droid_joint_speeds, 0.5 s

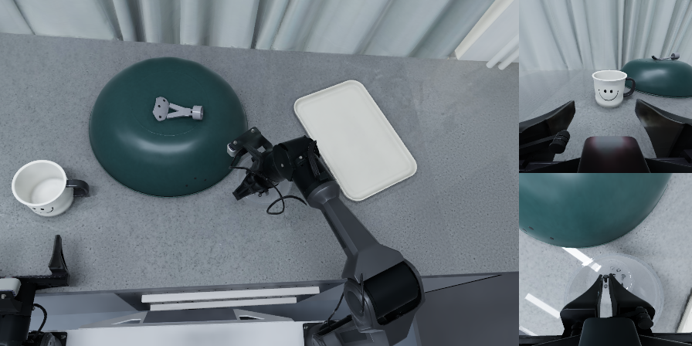R joints 23 95 -76 5 61 -17, 331 -132 45, 20 15 -97, 62 -79 0, 9. L joints 2 -2 3 -4 10 4, 184 300 69, 99 3 -11, 3 -100 -2, 100. Camera -4 4 847, 40 -17 -90, -4 -99 16

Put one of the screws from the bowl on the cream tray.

[-0.06, -0.19, -0.15, 0.01, 0.26, -0.05, 0.96, 0.00, 0.00, 0.00, 0.00, 0.00, 0.00, 0.00]
